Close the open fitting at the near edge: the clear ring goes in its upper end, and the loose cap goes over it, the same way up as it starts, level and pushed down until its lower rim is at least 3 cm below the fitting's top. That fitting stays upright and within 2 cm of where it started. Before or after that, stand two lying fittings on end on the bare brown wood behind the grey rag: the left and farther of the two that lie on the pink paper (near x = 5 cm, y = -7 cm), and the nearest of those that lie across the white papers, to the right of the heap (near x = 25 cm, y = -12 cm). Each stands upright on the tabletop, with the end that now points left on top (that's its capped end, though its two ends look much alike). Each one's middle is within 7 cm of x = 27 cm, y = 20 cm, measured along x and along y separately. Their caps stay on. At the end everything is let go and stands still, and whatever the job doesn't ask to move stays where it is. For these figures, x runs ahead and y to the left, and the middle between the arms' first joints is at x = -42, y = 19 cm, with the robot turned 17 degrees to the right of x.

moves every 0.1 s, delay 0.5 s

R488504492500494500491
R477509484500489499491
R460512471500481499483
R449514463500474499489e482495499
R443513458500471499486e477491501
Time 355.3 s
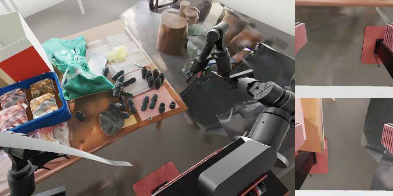C558 R578720418498600502586500551087e622690391 L395722285501600500585499552087e393694239

R443511457500470499493
R441508456500471499492
R441506456500472499500
R440505456501471499494
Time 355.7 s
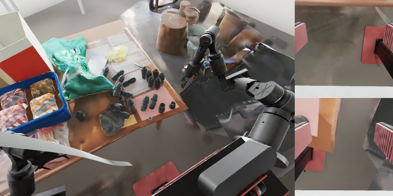C558 R562724408497600502570501571067e615689389 L395722285501600500585499552086e393694239

R440506456501471499500
R443515458500472499495
R447523460500474499500
R463534470500480499500
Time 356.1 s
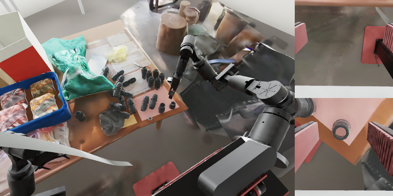C558 R541727393498600500539501592058e604686388 L395722285501600500585499552086e393694239

R475541479500484499500
R489536490500491499500
R497528495500496499500
R501516500
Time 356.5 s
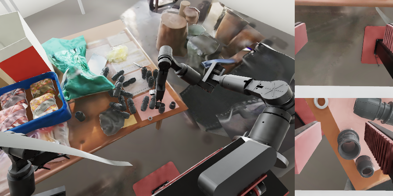C558 R513733373498600500494500600051e585681381 L395722285501600500585499552086e393694239

R502506500
R502502501
R502502501
R502502501
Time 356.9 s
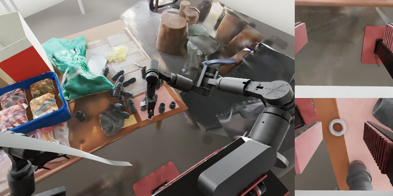C558 R506745368499600499479501598051e581682376 L395722285501600500585499552086e393694239

R502501501
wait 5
R506513498
R511525495
R509528495
R504525495
R502515497500499500470
R500505499500499500470
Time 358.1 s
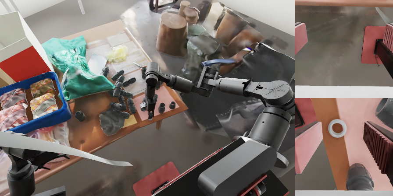C558 R506748367499600499478501598051e582684376 L395722285501600500585499552086e393694239

R500501500500500500479
hold
hold
hold
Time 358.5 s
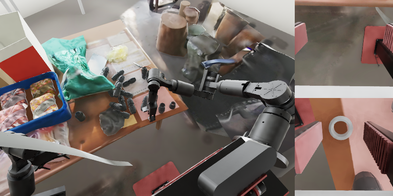C558 R509758366499600499478500597042e586688374 L395722285501600500585499552086e393694239

R500486501500500500506
R500473502
R505460507
R510451512
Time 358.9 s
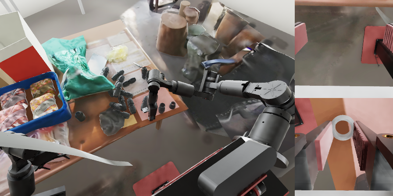C558 R509759366499600499478501597024e586688375 L395722285501600500585499552086e393694239

R517449519
R523452524
R525463526
R524472524
R520483520
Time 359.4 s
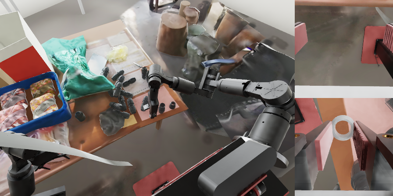C558 R511748367501600499477501597024e585685377 L395722285501600500585499552086e393694239

R516492516
R509503510
R504509505
R502509502
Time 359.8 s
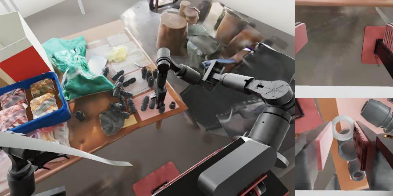C558 R521729377500600499477501597025e589679385 L395722285501600500585499552086e393694239

R501507501
R501504500
hold
hold
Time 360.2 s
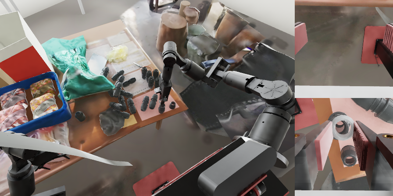C558 R526728382500600500478500597025e593678389 L395722285501600500585499552086e393694239

hold
hold
R503503499
R505506497
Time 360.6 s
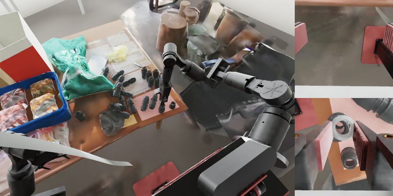C558 R526730382499600499478501597025e594680388 L395722285501600500585499552086e393694239

R506507496
R506506496
R505506497
R504506498
R502506500
R501506501
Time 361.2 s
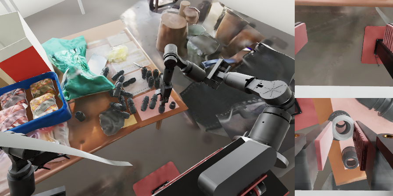C558 R527732381500600499477501597025e596681388 L395722285501600500585499552086e393694239

R501506501
R501507500
R500504500
hold
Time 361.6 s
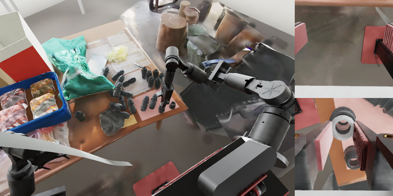C558 R529734380499600499477501597025e598683388 L395722285501600500585499552086e393694239

hold
hold
R500500500501501500518
R500499499501501500518
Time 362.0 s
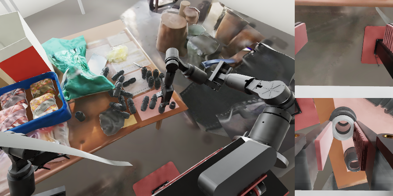C558 R529736380499600500477500597025e598683387 L395722285501600500585499552086e393694239

R499497499500500500519
R498495499500500500509
R499490500500500500509
R500485501500500500507
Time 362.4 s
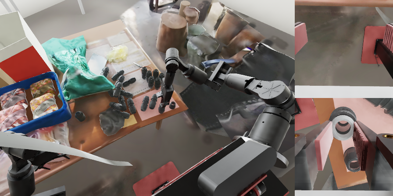C558 R529736380499600500478500597027e598683387 L395722285501600500585499552086e393694239

R500490501500500500505
R499497500
R500500500
hold
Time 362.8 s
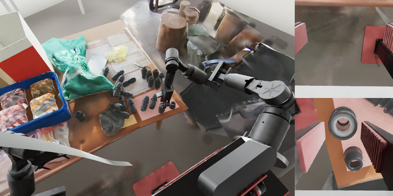C558 R529735380499600500478499598045e598683387 L395722285501600500585499552086e393694239

R509504505500493501506
R518508509499487501506
R530514516500481500514
R537517520500475500511
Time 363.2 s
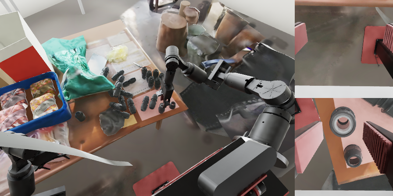C558 R529732380500600500478500597049e599682389 L395722285501600500585499552086e393694239

R536518520500477499514
R532518517500481499509
R522516511500487500508
R516515507501492500505
R508509503501496500500
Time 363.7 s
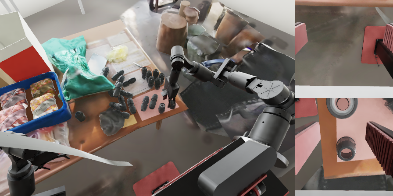C558 R539737385499600499450500587061e609682392 L395722285501600500585499552086e393694239

R503503501
hold
hold
R499510501
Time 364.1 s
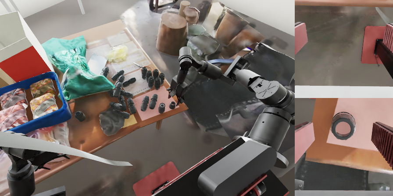C558 R548742390499600499434500575069e622681396 L395722285501600500585499552086e393694239

R498521502499500499500
R500526501
R501526500
R501521499
R501516499
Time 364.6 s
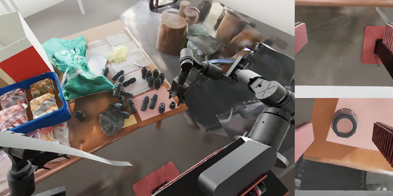C558 R549744390498600500432499574070e624682396 L395722285501600500585499552086e393694239

R500508500500500500462
R500504500500500500462
R500501500500499500471
R500500500500499500489e502496503
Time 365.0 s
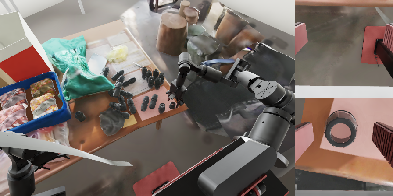C558 R548754391499600499432500574070e625684394 L395722285501600500585499552086e393694239

R500500500500500500489
R500501500500500500489
hold
R499482500
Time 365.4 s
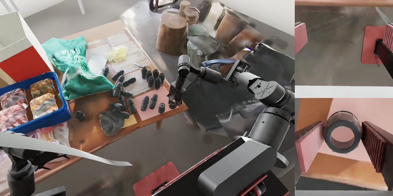C558 R548756391499600499432500573045e626685393 L395722285501600500585499552086e393694239

R497465500
R487446494
R479435487
R470441481
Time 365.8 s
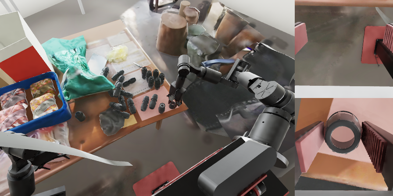C558 R548756391499600499431500573045e625683394 L395722285501600500585499552086e393694239

R467452479
R469468481
R474482485
R483497491
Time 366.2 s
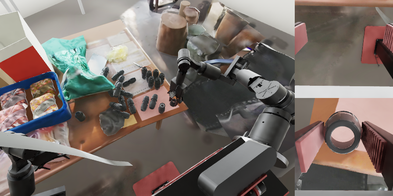C558 R545738388501600499432501574045e617679396 L395722285501600500585499552086e393694239

R492507496
R496509499
R497507499
R499503500
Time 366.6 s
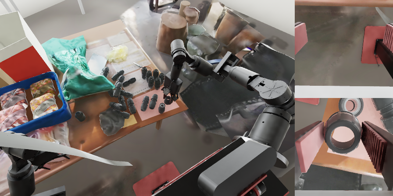C558 R534724381499600499432500573045e603674396 L395722285501600500585499552086e393694239

hold
hold
hold
R496506500
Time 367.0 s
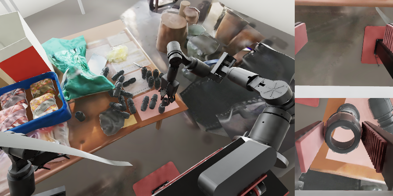C558 R531726380499600499432500573045e599674394 L395722285501600500585499552086e393694239

R493511500
R494512500
R495510500
R497508500
R499507500
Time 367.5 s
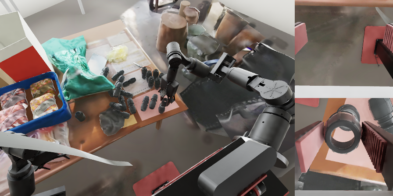C558 R530727380499600499432500573045e599675394 L395722285501600500585499552086e393694239

R500506500
R500505500
R501504500
R501502501
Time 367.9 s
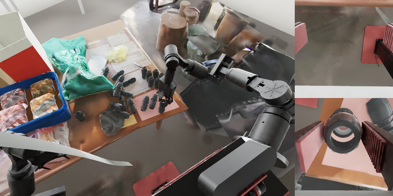C558 R528731380499600499432500573045e599676393 L395722285501600500585499552086e393694239

R502503501
hold
hold
hold
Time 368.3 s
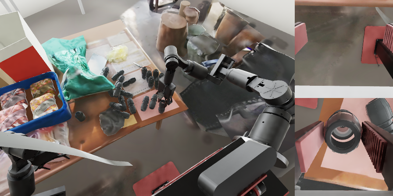C558 R527732379497600499431499573045e599677393 L395722285501600500585499552086e393694239

R500505500501501500490
R500511500
R500514500
R501515500
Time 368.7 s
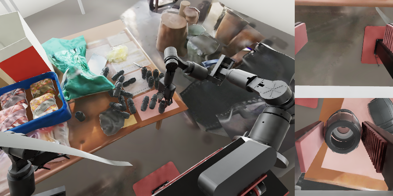C558 R528734380499600499432500573045e600678392 L395722285501600500585499552086e393694239

R501513500
R501511500
R500506500500500500516
R500503499500500500516
R500501499500500500513
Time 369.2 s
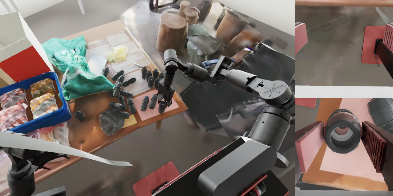C558 R528738380499600500432499574045e601679392 L395722285501600500585499552086e393694239

R500500500500500500505
hold
hold
R499487500
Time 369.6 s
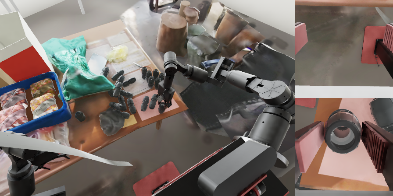C558 R528741380499600500432499574055e602680391 L395722285501600500585499552086e393694239

R499473501
R494470500501497499500
R489473499503495498500
R470482496508489493506
R454489494513483489506
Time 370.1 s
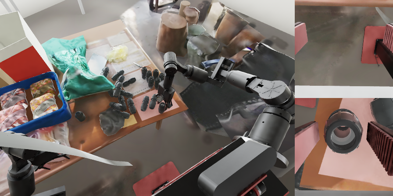C558 R529741380500600500432500574058e600679392 L395722285501600500585499552086e393694239

R440494492517478485510
R434499492519475483508
R443505495518477485509
R455509498516479487506
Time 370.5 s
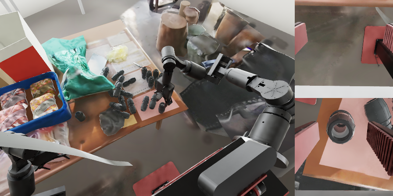C558 R523730380505600505426500568059e588671388 L395722285501600500585499552086e393694239

R474515504512485490505
R489519506509490493500
R498515506505495496500
R503512506
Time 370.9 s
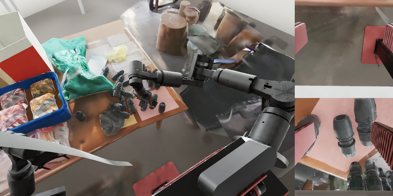C558 R502730378518594529410504543067e563658373 L395722285501600500585499552086e393694239

R502506503
R501502501
hold
hold
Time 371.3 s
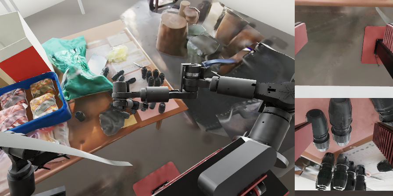C558 R492738380522585548404511525071e550652353 L395722285501600500585499552086e393694239

R504512504499499500489
R507524508499498499489
R510529511499499498490
R509527510
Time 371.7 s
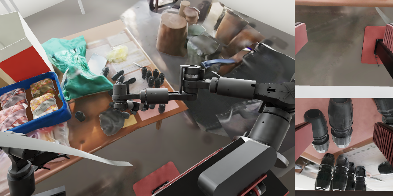C558 R493739381523585548404512525071e550653353 L395722285501600500585499552086e393694239

R507521509
R506517509
R504512507
R503509506
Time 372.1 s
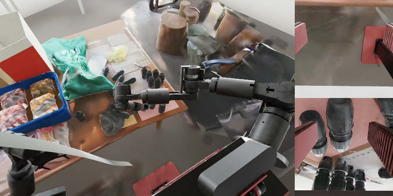C558 R495746383523585548404513523058e552656354 L395722285501600500585499552086e393694239

R502505503500499500472
R501502501500499500472
R501501501500500500479
R500500500500500500486
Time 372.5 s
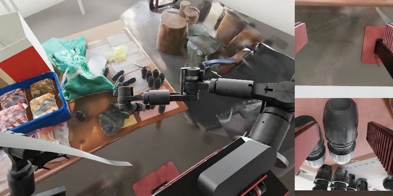C558 R497753387523585547404513523058e553659355 L395722285501600500585499552086e393694239

R500500500500500500486
R500500500500500500486
R499486499
R498472498
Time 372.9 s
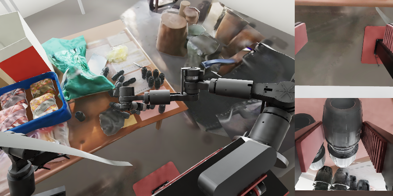C558 R498755388523585548404513523045e554660356 L395722285501600500585499552086e393694239

R492463499499503503490
R488459499497505505490
R470459499492513515490
R454460499489521525490
R447465499486524529490
R446470499485524529490
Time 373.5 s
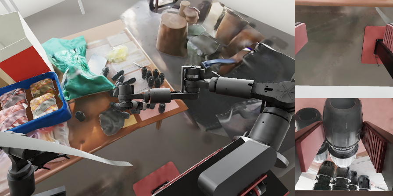C558 R497747388523585547404513524045e554657359 L395722285501600500585499552086e393694239

R445474500485525530490
R445477500485525530490
R443484500485524530490
R442488500486524530490
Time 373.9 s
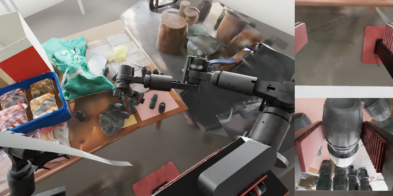C558 R481731386506595530413490549045e556652366 L395722285501600500585499552086e393694239

R441498498486525529490
R438506497485524530490
R440517496486523529490
R444524497486524528490
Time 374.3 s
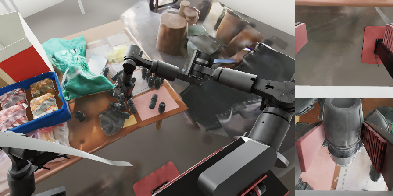C558 R460722386476596515442473577045e560654372 L395722285501600500585499552086e393694239

R457531497488521525490e511545463
R468534497489518522490
R483534497491514517490
R492530496494510513490
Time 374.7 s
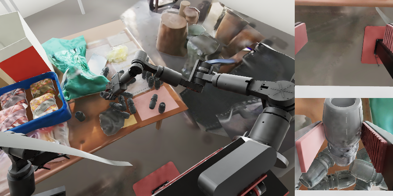C558 R431721387437577513493478597045e566671369 L395722285501600500585499552086e393694239

R497521498497505506490
R500515497e501500501
R500508498e500497507
R500506499
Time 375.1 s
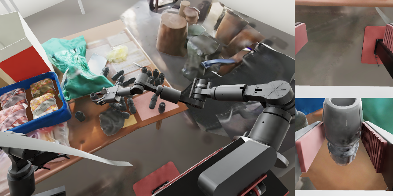C558 R417731387421557522523494597045e570685358 L395722285501600500585499552086e393694239

R500504500
R500502500
R500500500500500500529
R499499500500500500529
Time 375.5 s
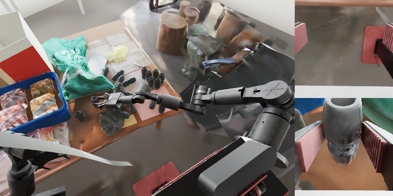C558 R416739386418552525530501596045e571690353 L395722285501600500585499552086e393694239

R500500500500500500525e500496507
R500500500500500500508e501497507
hold
hold
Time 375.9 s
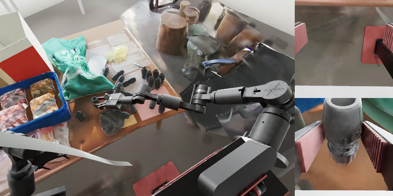C558 R416741386419552525530501595047e572689354 L395722285501600500585499552086e393694239

hold
hold
R511493498
R521486496
